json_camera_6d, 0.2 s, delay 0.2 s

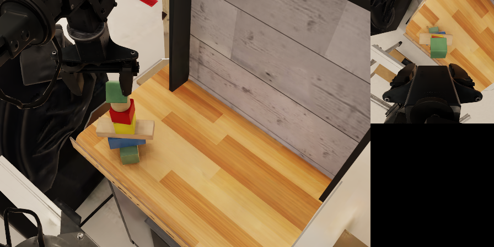R -105 -50 496, 0 54 84, 100 0 0, 51. Camera 597, 0 -55 -83
{"arm": {"position": [-0.105, -0.050, 0.496], "rotation": [0.004, -0.843, 0.537, 1.000, 0.004, 0.000], "gripper": 0.051}}

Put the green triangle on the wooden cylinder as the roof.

{"arm": {"position": [-0.105, -0.047, 0.491], "rotation": [0.011, -0.837, 0.547, 1.000, 0.010, -0.004], "gripper": 0.052}}
